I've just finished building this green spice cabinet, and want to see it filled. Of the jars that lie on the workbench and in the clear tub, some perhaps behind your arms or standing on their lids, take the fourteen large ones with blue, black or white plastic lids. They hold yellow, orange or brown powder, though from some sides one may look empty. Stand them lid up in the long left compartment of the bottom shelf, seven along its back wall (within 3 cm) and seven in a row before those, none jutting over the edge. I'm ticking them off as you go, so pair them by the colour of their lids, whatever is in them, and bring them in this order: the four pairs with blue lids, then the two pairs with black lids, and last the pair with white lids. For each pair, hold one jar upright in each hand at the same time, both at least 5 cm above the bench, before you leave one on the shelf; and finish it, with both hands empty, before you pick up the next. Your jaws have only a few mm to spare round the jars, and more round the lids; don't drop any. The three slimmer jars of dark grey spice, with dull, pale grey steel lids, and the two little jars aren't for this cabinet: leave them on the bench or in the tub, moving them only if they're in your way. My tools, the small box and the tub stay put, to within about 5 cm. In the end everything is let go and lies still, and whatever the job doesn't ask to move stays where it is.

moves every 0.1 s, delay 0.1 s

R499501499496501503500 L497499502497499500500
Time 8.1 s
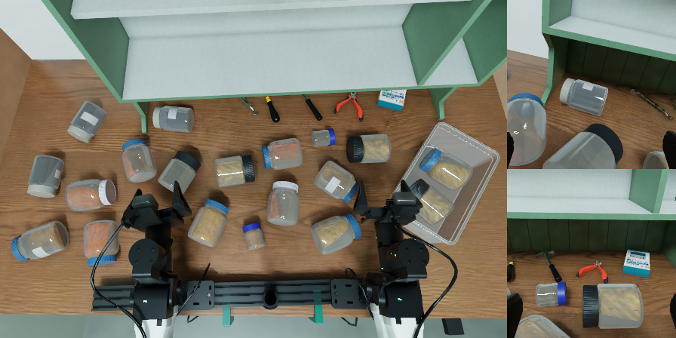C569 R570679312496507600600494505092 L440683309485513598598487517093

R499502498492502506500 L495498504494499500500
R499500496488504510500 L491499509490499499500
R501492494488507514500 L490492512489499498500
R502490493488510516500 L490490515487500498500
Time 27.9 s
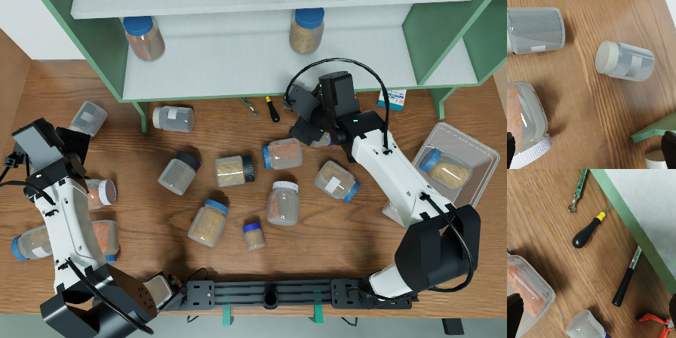C569 R529682357466578552548466581092 L388675326454577544532468589091

R485517477493482489500 L478528469491493482500
R485519478493482489500 L478527468491493482500
R486524479492483488500 L479527467491494482500
R487526479491483488500 L478527468491494482500
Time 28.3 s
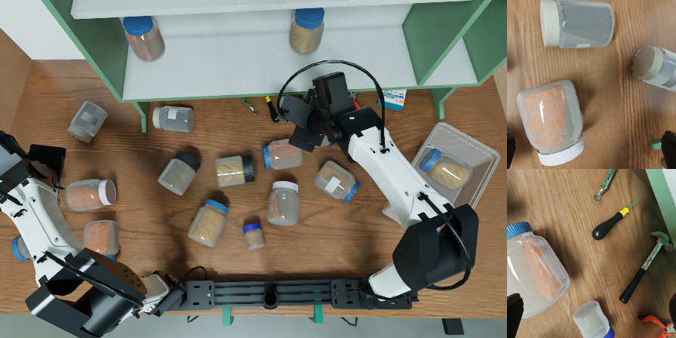C569 R527684350468585541529467590092 L378679314464588532513471595091

R488525480492483488500 L479528468491494482500
R489524482492483488500 L479528468491494482500
R490524482492483488500 L480528466491494481500
R491524483492483487500 L480527466491494481500
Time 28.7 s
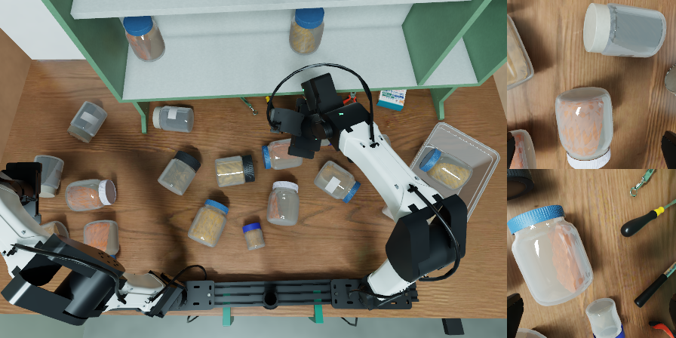C569 R526689346472591531513472595092 L370682305475594524501475597091

R492524483492483487500 L480528466492494481500
R492523485493484488500 L481528467492493481500
R494521486493485488500 L483528468492493480500
R495520486493486489500 L484528469492493480500
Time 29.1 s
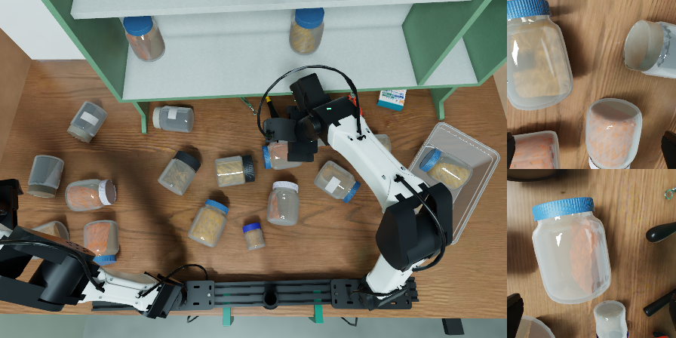C569 R525694343479596519494480598092 L360686293493599515485484598091

R495518488495488491500 L487528473493493482500
R495518490495490492500 L491528476493494483500
R496517491496493494500 L496526480494494484500
R496518492496495495500 L497524482494494484500
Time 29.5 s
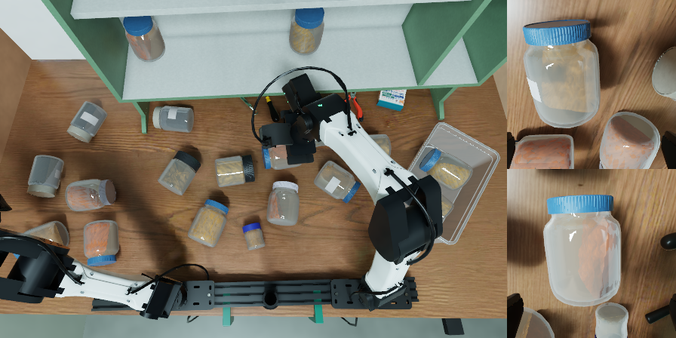C569 R524696342484598513483484597092 L353690286506599509475492596091

R496517491497497496500 L501524486495496486500
R496518492497497497500 L504525490496497489500
R496518492497498497500 L509525494496498491500
R497521490496498497500 L511524495497498492500
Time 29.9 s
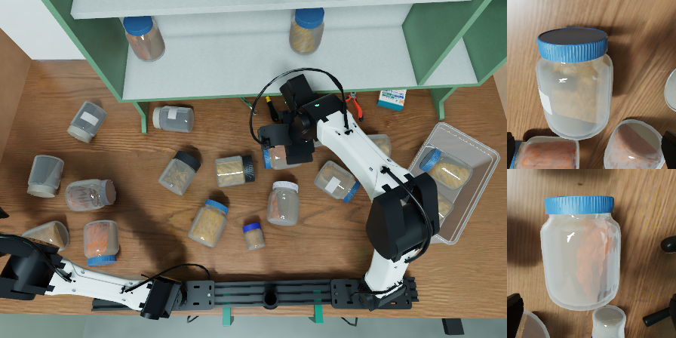C569 R524697343485598514481483597092 L350693283513599507471497596091

R497520489495498497500 L512523494497498491500
R498521487495498497500 L515525494496499490500
R498523487495498497500 L516526494496499491500
R498524487494498497500 L516528494496499491500
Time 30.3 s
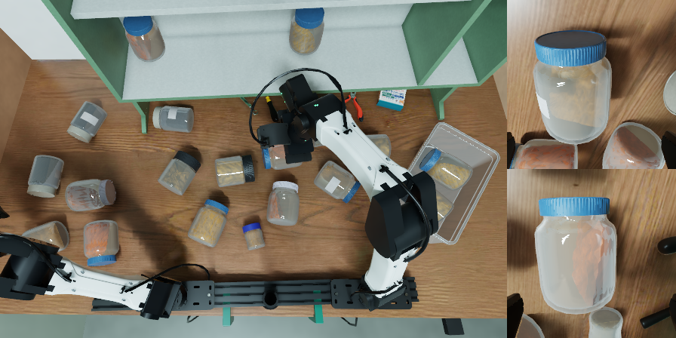C569 R523698344485598515481482596092 L350694283512599508471496596091

R498526485494498496500 L517527494496499490500
R498525485494498496500 L516521494496499491500
R499522484494498496500 L516519494497499491500
R500521484494498496500 L516519494497499491500
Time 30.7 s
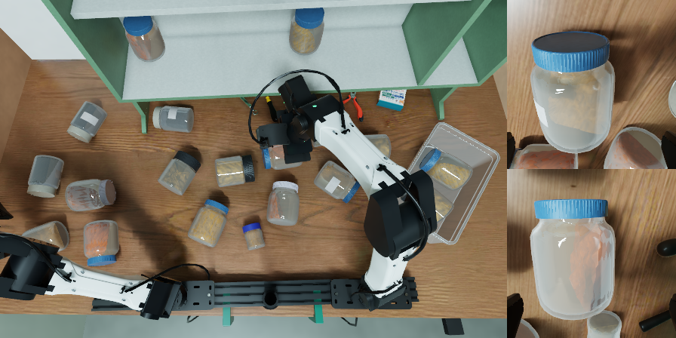C569 R523699344485598515481482596092 L350697283513599508471497596091

R500521485494498496500 L515518494497499492500
R500521485494498496500 L515517494497499492500
R500521485494498496500 L516516494496499492500
R500517487495498497500 L512512495497499494500
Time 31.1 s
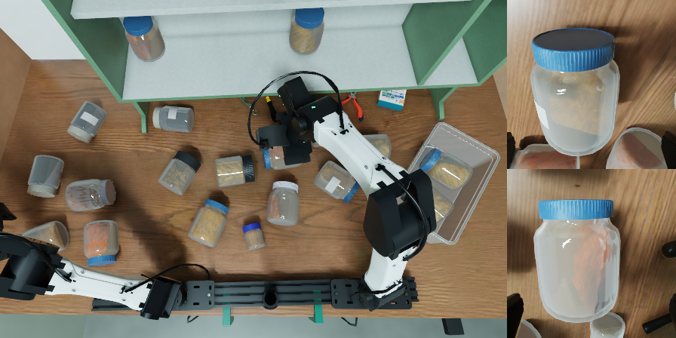C569 R523701343486598514480484597092 L351699283515599507470498595091

R500509492497499498500 L507508496498499496500
R500503497 L504505497498500497500
L502504498
L501503499
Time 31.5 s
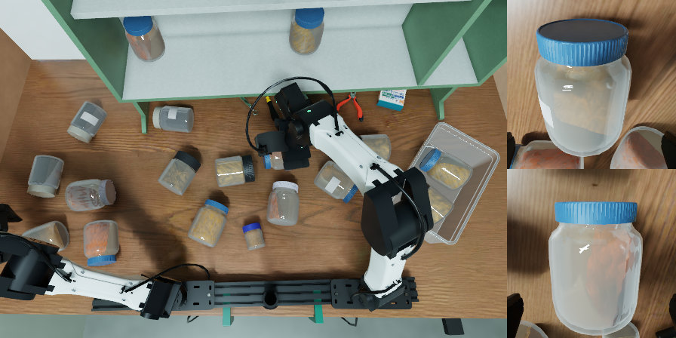C569 R523704341488599510478487597092 L353700282518598506470500595091

L500503499
L500502500
hold
hold
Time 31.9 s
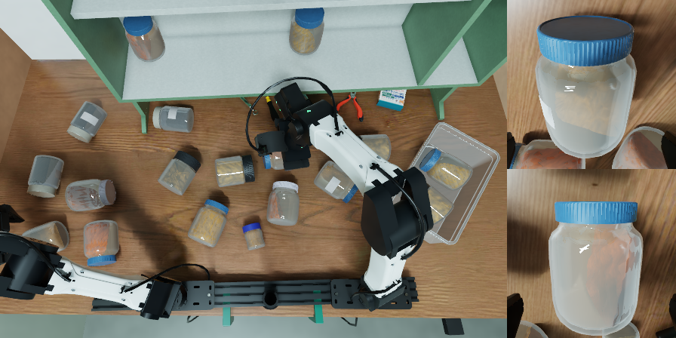C569 R523704341488599510478487597092 L354701282520598505470501595091

hold
hold
L498499500
L498499500
L498499500
L498498500
L498498500
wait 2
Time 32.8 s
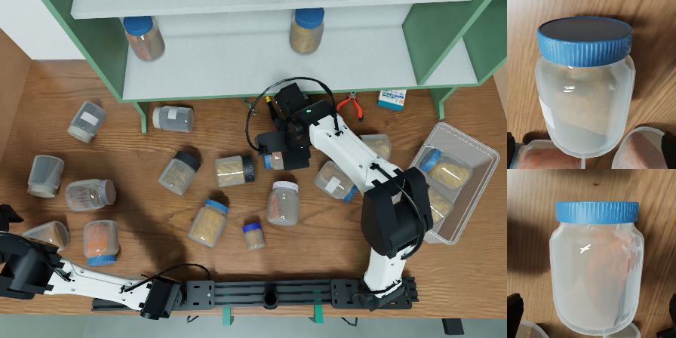C569 R523704340488599510478487597092 L353701282520598505470501595091

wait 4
R498508503501500501500 L501509500
R496516505 L501518501501500501500
R494527507501501501500 L506531500
R493533506 L512537499
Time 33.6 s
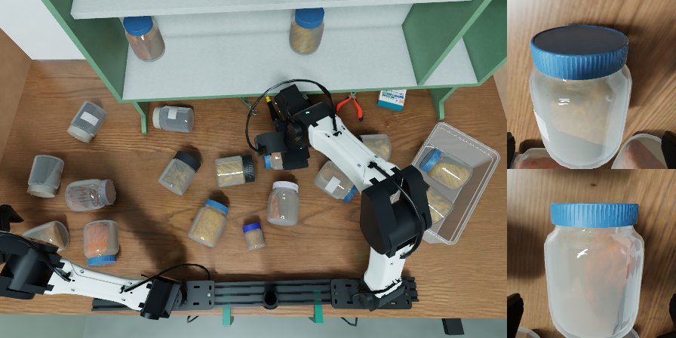C569 R522707341487599511478486597092 L352705283518598506470500595091

R493533505 L515538499499500497500
R494531505 L515538500499500496500
R495525505 L513532500499500496500
R496520505 L512528501499500496500
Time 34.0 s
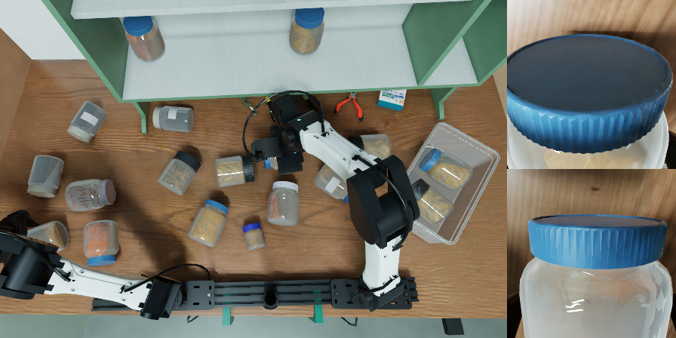C569 R520719343487599511477487596092 L354717282519598505470501595091

R498511503 L511518501500500497500
R499504503 L510511501
R499500503501503501500 L509506501
R499499503501503502500 L508504502
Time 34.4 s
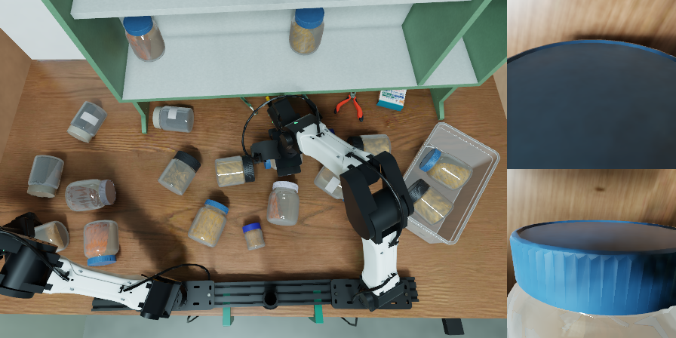C569 R519723343488599510477488597092 L355722282520598505469501595091

R499499503501502502476 L507504502500500498477
R499499503501502501476 L507504502500500499477
R500499502500502501483 L506503502500500499486
R499499502501502501483 L506503502500500499486
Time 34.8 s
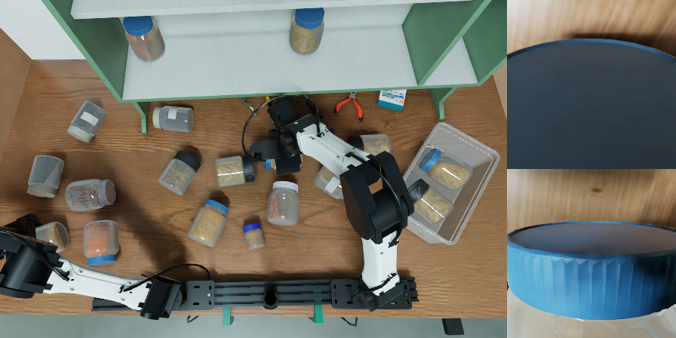C569 R519723343487599511478487597086 L356722282520598505469501595083

R498486504502501502483 L502489501500500500486
R497474506504500502490 L498474501501499502490
R499465507504501503490 L500464504503503504490
R502457509505502505490 L501453506505506507490
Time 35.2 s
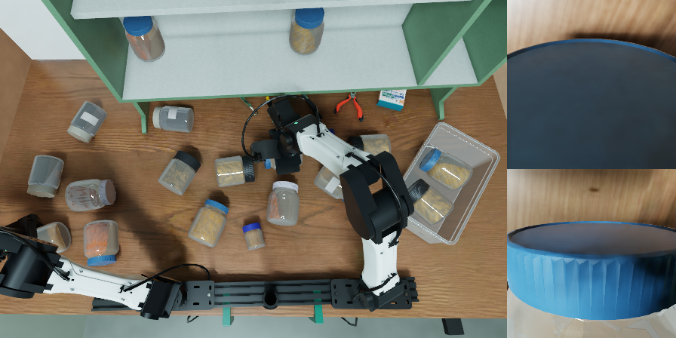C569 R519723343488599510479488597086 L358721281523597504469503595083

R503450512509505509490 L499442512508510514490
R503444514512507514490 L501434515510513519490
R506441515515510517490 L505435518511515520490
R510445512514511517490 L509440520512516519490
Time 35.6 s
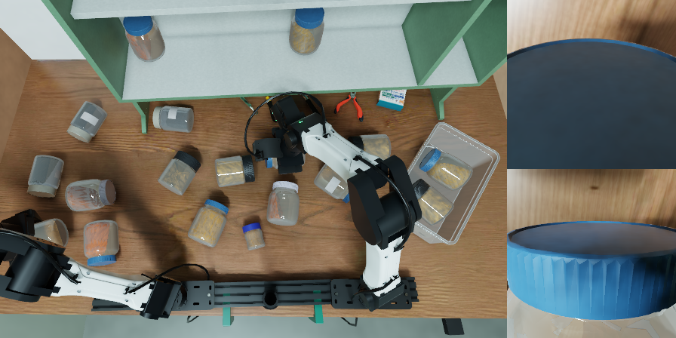C569 R520719342486598511482487598086 L360713283518598505475500597083

R510453509512512517490 L515446522512517518490
R509458507511511516490 L518450524512517517490
R509460507511511517490 L521452526512517517490
R509459508512511517490 L522453528513517517490
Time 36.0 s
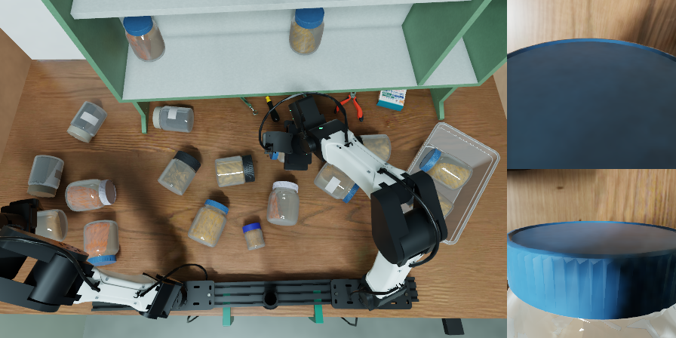C569 R524711344473593525499474597086 L366700288502599513493488599083

R510459508512511517490 L525456529513517517490
R511459509512511516490 L527459530513516517490
R511461509512511516490 L529463530513516517490
R512462509512511517490 L530466530513515516490
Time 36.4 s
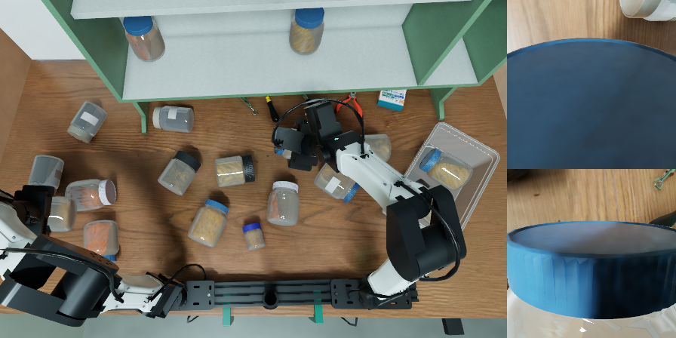C569 R527707345465586536515467593086 L375692296490597522511479597083

R513461509512511517490 L531470530512515516490
R514460509513511517490 L531472530512515515490
R515459510513511517490 L532474529512514515490
R515459509513510517490 L531474528512513516490
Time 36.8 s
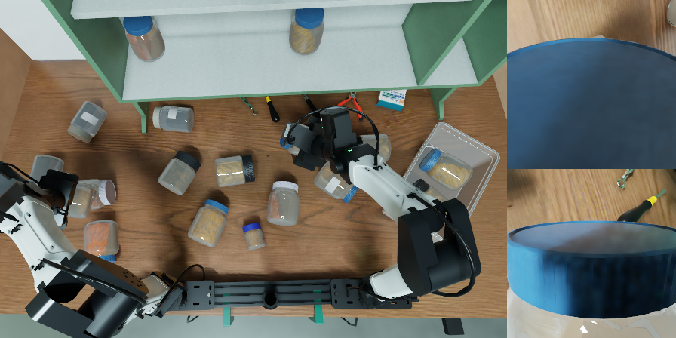C569 R530703347459577548532462587086 L386689305481592534530473591083

R516461510513510517490 L531475527512513516490
R517461509514510517490 L530476526511512516490
R517462509514510517490 L529478524511510515490
R518462508513510517490 L529479524511510515490
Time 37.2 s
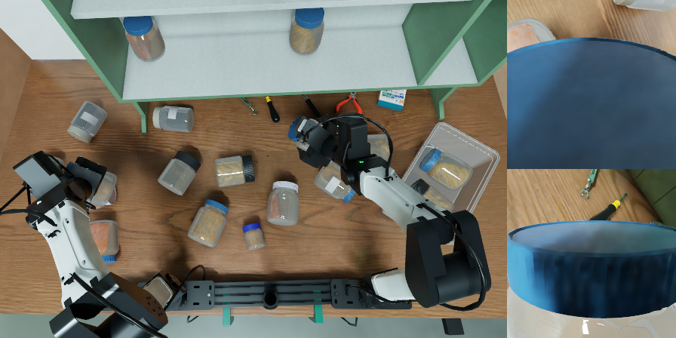C569 R535700350455566561548460578086 L399688314477586546549469582083

R519462508513510517490 L529479524512509515490
R519462508514510517490 L528478525512509515490
R520462508514510517490 L528478524513509515490
R520463507513510517490 L527478524513509515490
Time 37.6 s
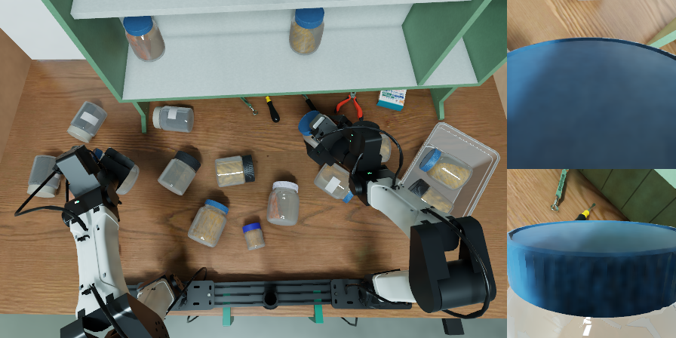C569 R540696352455552572563461567086 L411688323474578557564470570083

R521463507513510516490 L527478523513508515490
R521462507514510516490 L528477524513508515490
R521462507514511516490 L527476523513508515490
R522464507513511516490 L527475523513508515490
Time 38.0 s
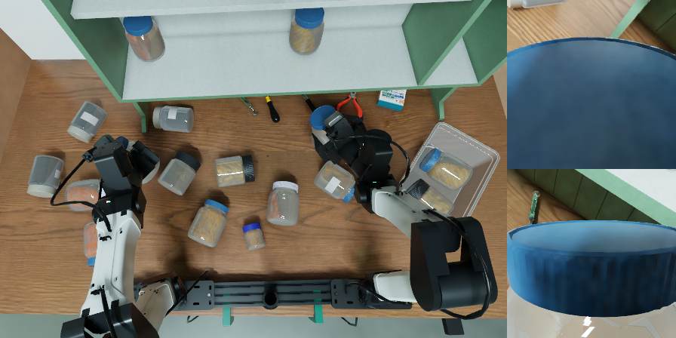C569 R545692355457537582576466556086 L423689331474568568577472557083

R523467507512511516490 L526475523513508516490
R525469508512512515490 L527476524513509517490
R525472509511513515490 L527479524512509517490
R526474508510513515490 L527480523511509517490
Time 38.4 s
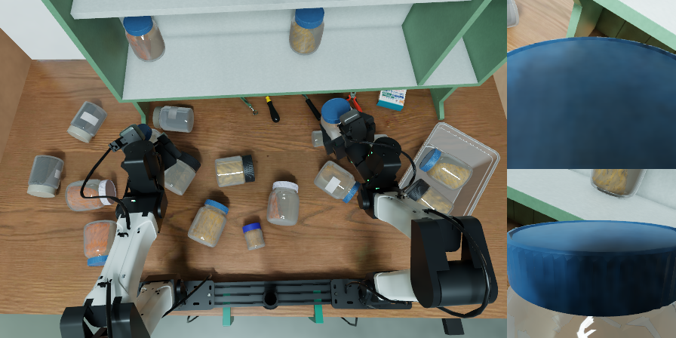C569 R549685357460520589585473545086 L434686339476556580587476543083

R526472508510513516490 L527477523512509518490
R527469508511513516490 L527474524513509518490
R525465508512513516490 L527471523513509519490
R524463508512514516490 L526469523513509519490
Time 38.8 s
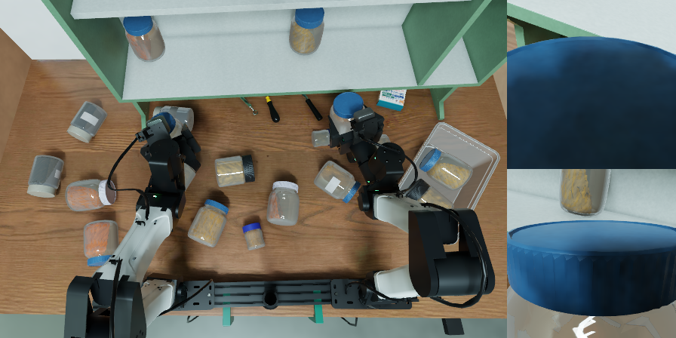C569 R553680359466509594592482535086 L444685346480544587594483530083

R522459508512513514490 L523461522513509519490
R520455508512512513490 L520454521514509518490
R515449509511509509490 L514441521514507515490
R512441510511507506490 L510428521514505512490
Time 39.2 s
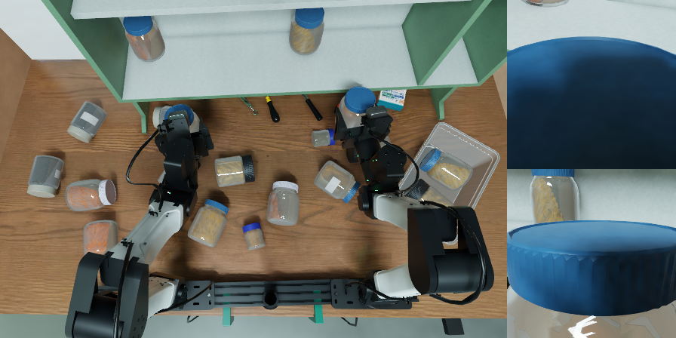C569 R558676361477501597597495523086 L453682352485534593599499516083

R509435508512505503490 L505426519513503507490
R506430505515503501490 L503428514512502504490
R505437503515502500490 L501438509512501501490
R505447502513502500490 L501443507513501500490
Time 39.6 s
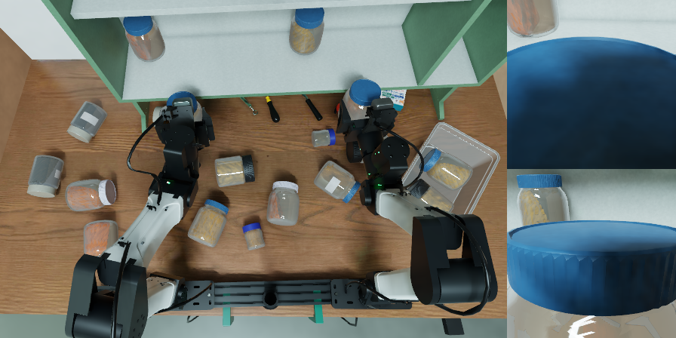C569 R560671363480501598598498520086 L454675355486533593599507513083

R505454502512502500490 L500447506513501500490
R504454501512502500490 L500450506513501500490
R504453501513502500490 L500450506513501500490
R504453501513502500490 L500450506513501499490
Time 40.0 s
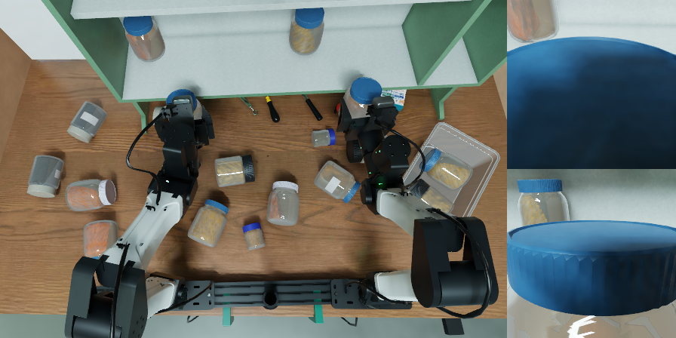C569 R560669363480501598598498520086 L455673356486532594599507513083

R504459501511502500490 L501455505512501499490
R503473500508502500490 L501469503508500500490
R502489500503501500490 L500488501
hold
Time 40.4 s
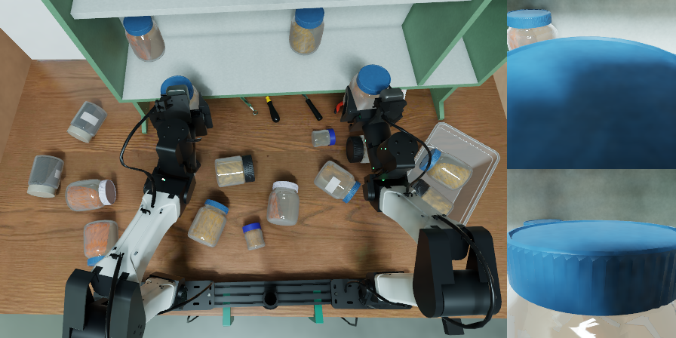C569 R560658364481490598598497518086 L455661358486521597599505513083

R500502501 L500503501
R500502501 L500503501
L500503501
L500503501
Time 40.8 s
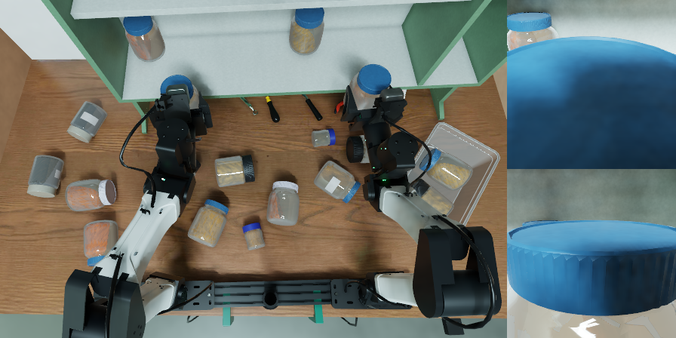C569 R560658364482490598598497518086 L455660358486521597599505513083

L500503501
L500503501
L500503501
L500503501
L500503501
hold
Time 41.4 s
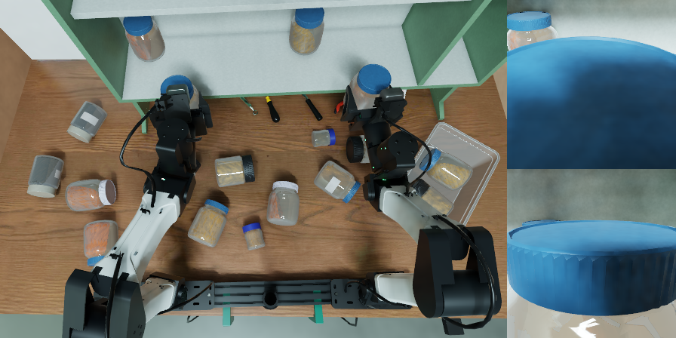C569 R560658364482490598598497518086 L455661358486522597599505513083

hold
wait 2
R499500508500501499490 L498499508
R499500516500503499490 L497498516501500500490
R497502528500506499490 L497497527503500500490
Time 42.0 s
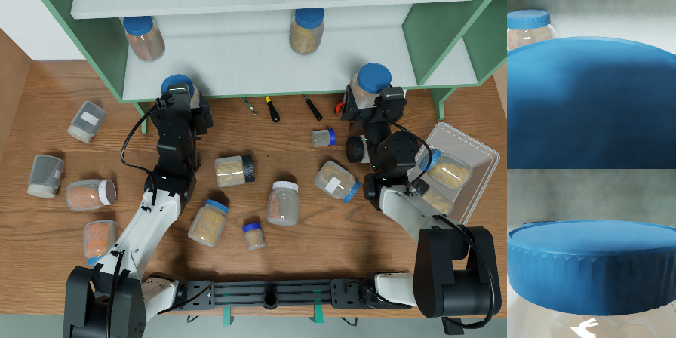C569 R560656365482489598598496518086 L455661359486522597599506513083

R497508536498508499490 L494495534504500499490
R496511540498507499490 L495495539503501500490
R498510541498505499490 L496496540
R501509541498504499490 L498496540
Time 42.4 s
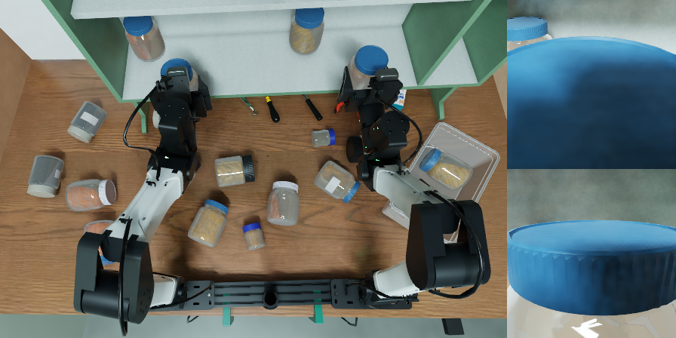C569 R560655377488488599599496512086 L453661371484520597599505515083

R501509541498502499490 L498496539
R501508541 L498495539
R500509541 L497496539
R499510541 L496497539
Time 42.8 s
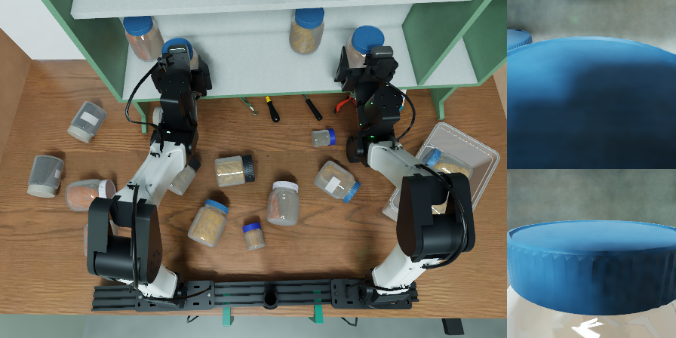C569 R560655389489488599599496510086 L453660383485519597599504515083

R499510541 L496498539
R500511538 L496499537
R501511535 L497499534
R500513529 L498500528
